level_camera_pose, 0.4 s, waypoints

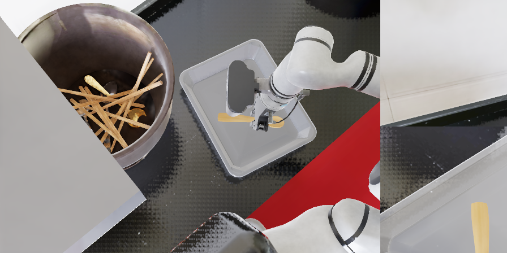R 146 927 305, -12 99 1, 8 0 100, 19. L -447 742 58, -34 57 75, 91 1 40, 66. Camera 944, 0 96 30, 100 0 0
R536732326488599501508500600019 L388685264466557575591501540066

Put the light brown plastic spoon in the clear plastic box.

R536729326488599501508500600045
